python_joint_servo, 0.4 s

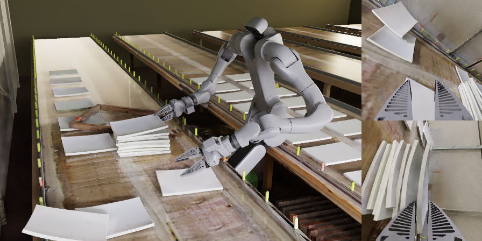R joints -135 -68 8 -124 -38 -15 -28, 435 -277 145, 93 30 -20, 19 7 98, 30. L joints 100 37 -28 -117 -86 46 5, 505 315 131, 78 -36 -51, 3 -79 61, 61. Camera 998 1694 875, -32 -88 -34, -94 34 0
right.servo_j([-2.352, -1.187, 0.134, -2.157, -0.662, -0.266, -0.485])
right.gripper.move(0.030)
left.servo_j([1.754, 0.650, -0.481, -2.048, -1.503, 0.802, 0.091])
left.gripper.move(0.061)

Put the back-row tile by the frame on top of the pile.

right.servo_j([-2.563, -1.184, 0.416, -2.311, -0.614, -0.286, -0.215])
right.gripper.move(0.032)
left.gripper.move(0.060)
